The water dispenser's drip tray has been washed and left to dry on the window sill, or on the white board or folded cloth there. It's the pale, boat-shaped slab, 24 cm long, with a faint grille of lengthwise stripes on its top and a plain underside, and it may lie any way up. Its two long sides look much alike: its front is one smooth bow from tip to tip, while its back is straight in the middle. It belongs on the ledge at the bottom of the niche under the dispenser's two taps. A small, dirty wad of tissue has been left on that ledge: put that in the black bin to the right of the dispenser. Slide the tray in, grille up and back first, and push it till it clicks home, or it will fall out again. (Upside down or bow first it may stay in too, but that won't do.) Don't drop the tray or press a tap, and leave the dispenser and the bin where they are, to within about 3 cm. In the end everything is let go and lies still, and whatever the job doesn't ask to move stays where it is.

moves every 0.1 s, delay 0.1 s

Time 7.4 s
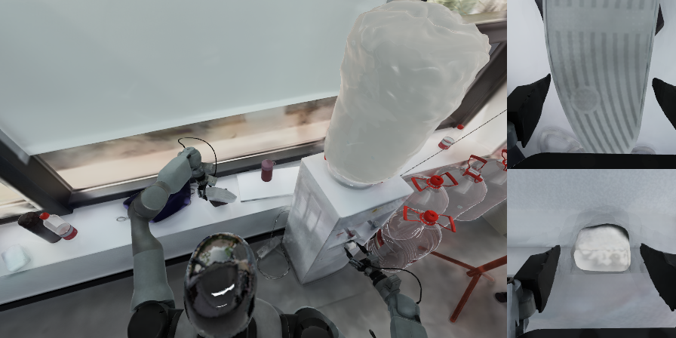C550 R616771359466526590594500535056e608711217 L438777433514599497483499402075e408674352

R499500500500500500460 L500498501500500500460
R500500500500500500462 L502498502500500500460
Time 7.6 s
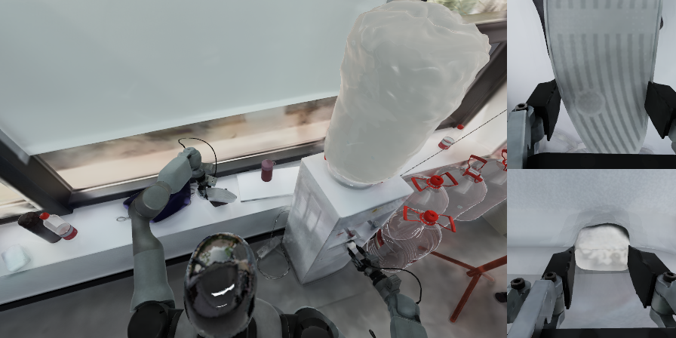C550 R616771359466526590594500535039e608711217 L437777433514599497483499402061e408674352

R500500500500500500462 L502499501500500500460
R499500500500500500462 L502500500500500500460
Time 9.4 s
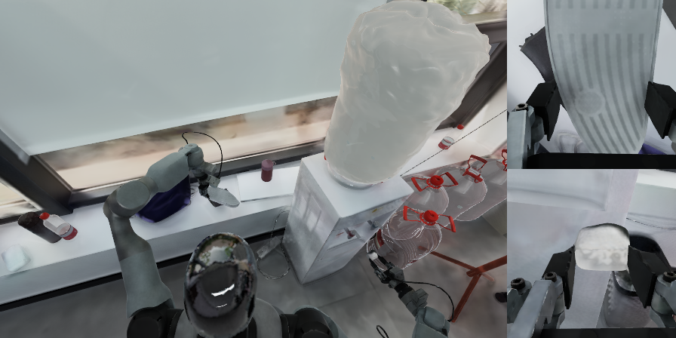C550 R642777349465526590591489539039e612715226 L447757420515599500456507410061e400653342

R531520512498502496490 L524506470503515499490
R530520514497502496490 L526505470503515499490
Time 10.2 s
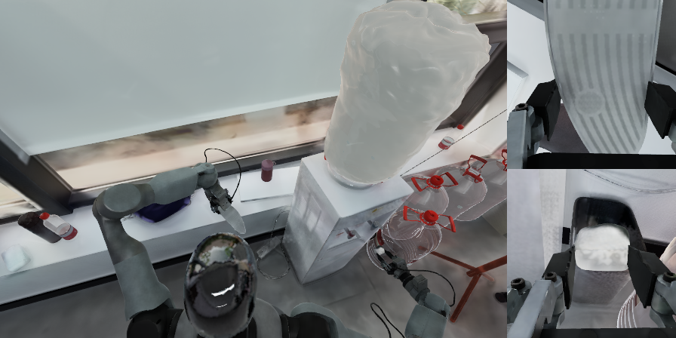C550 R661795363475540588592483534039e616724247 L467762398518598502423516438061e398646338

R506522526492506498490 L525505470503517499490
R504521527491506498490 L525505470503516499490
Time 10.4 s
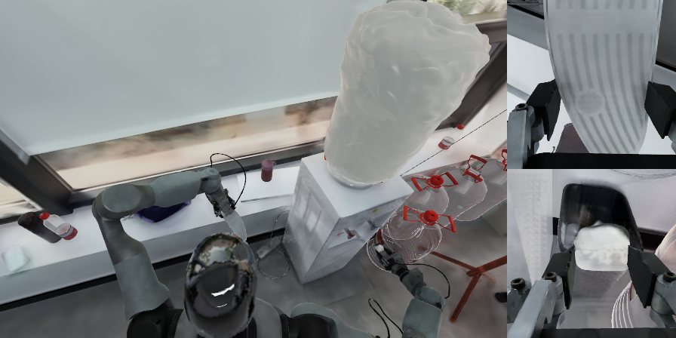C550 R663800368480545587594483531039e616725251 L471763392519598503417518448061e398645337

R500520529491506498490 L525504470503516499490
R498518530491507498490 L525505470503517499490
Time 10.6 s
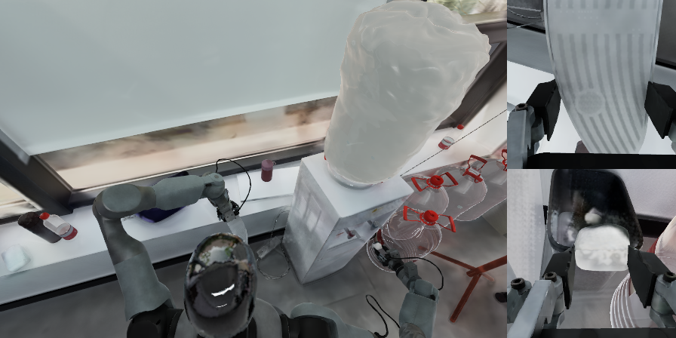C550 R665805373485552584595484527039e616726254 L476764387520598503412520458061e399645337

R494518530491507498490 L525505470503517499490e503502503
R491519531491506498490 L525505470503516499490e504503504
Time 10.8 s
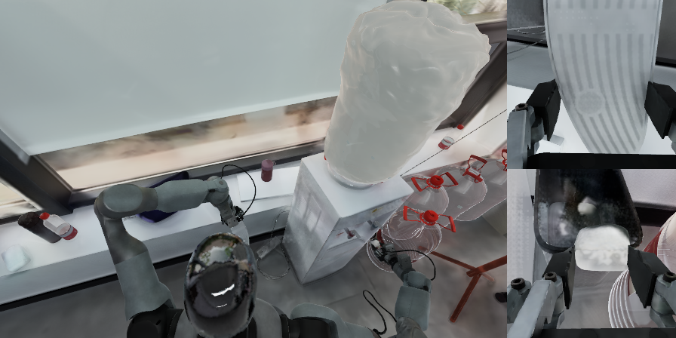C550 R665809378491559581596484522039e616727257 L481764381521598504407521469061e400644338

R489519531491506499490 L526506469502516498490
R490519531492507500490 L525506469502516499490
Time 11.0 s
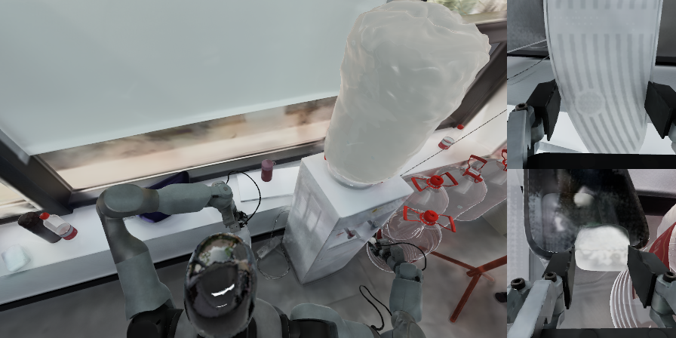C550 R664814384496565576597484519039e616729261 L486765376522597504405523480061e401644338

R492519531494505500490 L524506470503516499490
R494521530494504500490 L524506469503516499490
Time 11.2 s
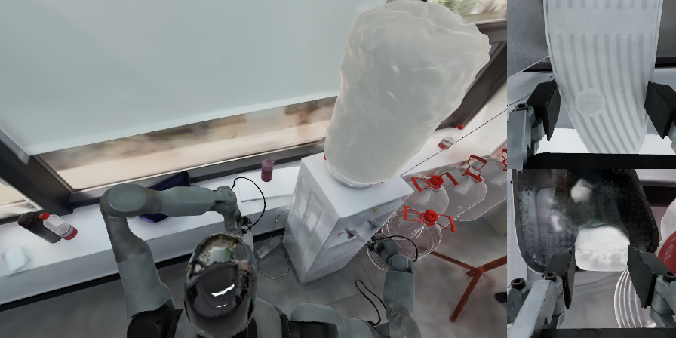C550 R662818390499569572598485515039e614731267 L491766371523597504403524492061e403644339

R498523527496504500490 L524506469502515499490
R499524527498503500490 L524506469502515499490
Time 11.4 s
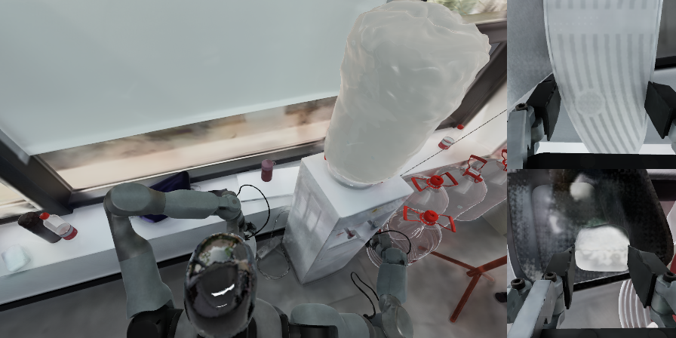C550 R661823396501572569598485514039e612734275 L496767365524597504403524503061e406644340

R501527524 L524506470503515499490
R501526524 L524506470503515499490e512510510
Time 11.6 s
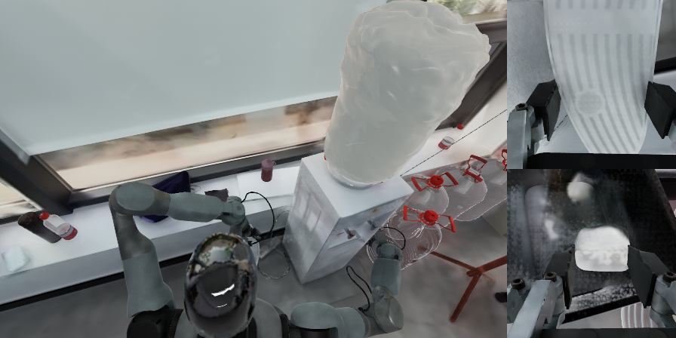C550 R661829403503573568598484513039e608737286 L502768358526597503405525517061e410644342

R502516513500501501522 L524506470502515499490e512513511
R502507502499501501522 L524506470502514499490
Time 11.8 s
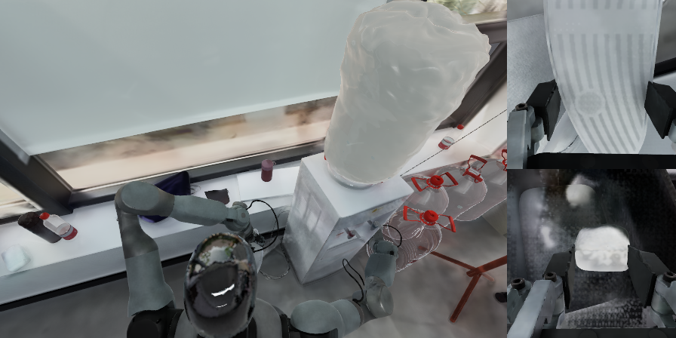C550 R661832406502573569598485513040e605738292 L506769354526596503406525525061e412645343

R504501497499501500519 L522505472502513500490
R500500500500500500507 L518504476502511500490
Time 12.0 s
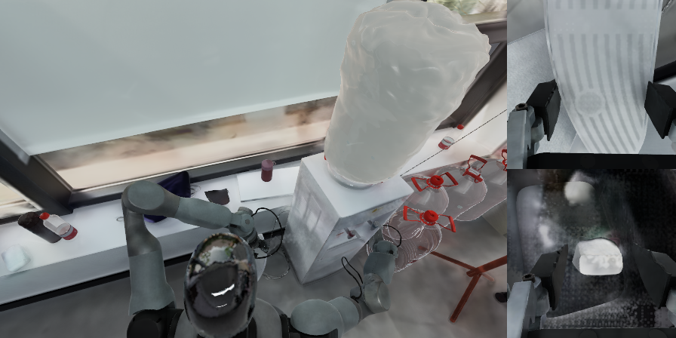C550 R661833406503573568598485512056e604737295 L511770348527596502409525534061e416647345

L515503482502509499490e504517510
L509502489501505499490e495521509
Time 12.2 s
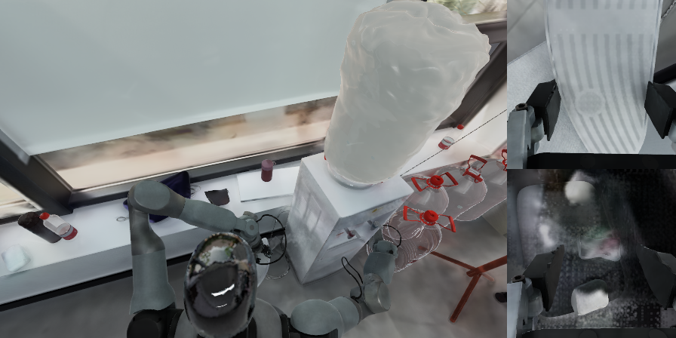C550 R661833406503573568598485512060e604737295 L514771344527596502412524541061e419648346

L507502489499503499490
L508501491500504499490
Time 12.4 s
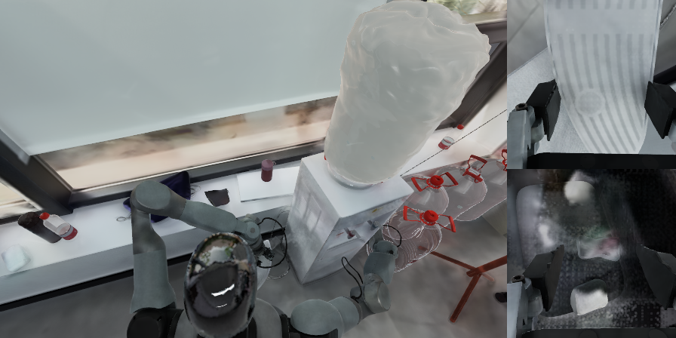C550 R661833406503573568598485512060e604737295 L516771342528596501413524544061e418651348

L508502490501504500490
L507502490501504500490e500516507
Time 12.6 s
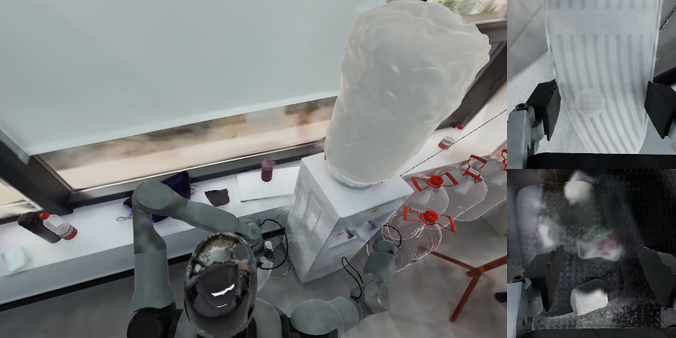C550 R661833406503573568598485512060e604737295 L517771341528596501415524546061e419652348

L505502492500503500490e496519507
L505502492499502499490
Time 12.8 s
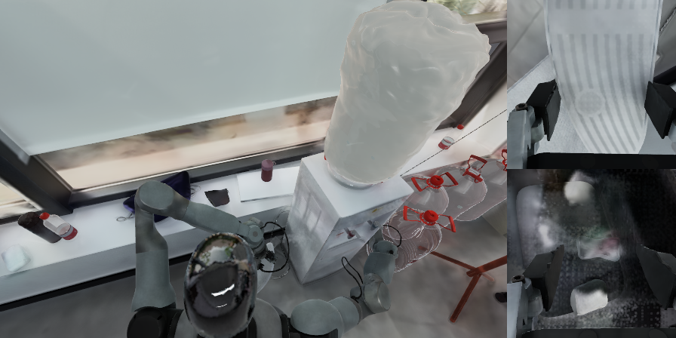C550 R661833406503573568598485512060e604737295 L519772339528596502416523549061e420655349

L505500495500503499490
L505501494
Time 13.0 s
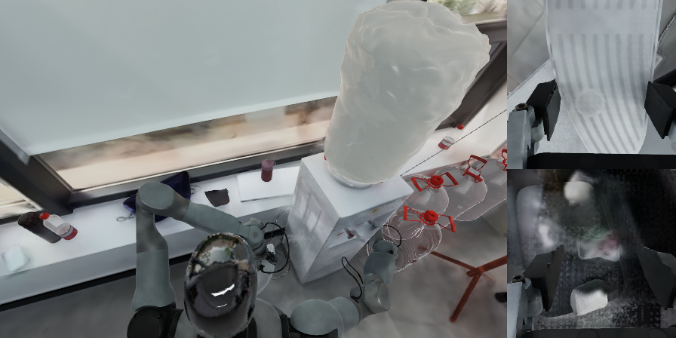C550 R661833406503573568598485512060e604737295 L519772339528596501417524550061e420656350

L504501494500502500490e499515505
L503501496e497515505
